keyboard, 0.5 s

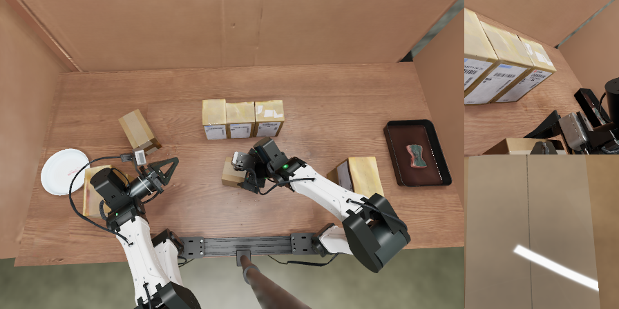R 32 828 215, -57 81 15, 25 0 97, 93. L -177 669 207, 73 9 68, 52 -72 -46, 0. Camera 908, -1 95 32, 100 1 0

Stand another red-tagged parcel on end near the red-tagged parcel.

R> d23 f3 s5 i3 j15
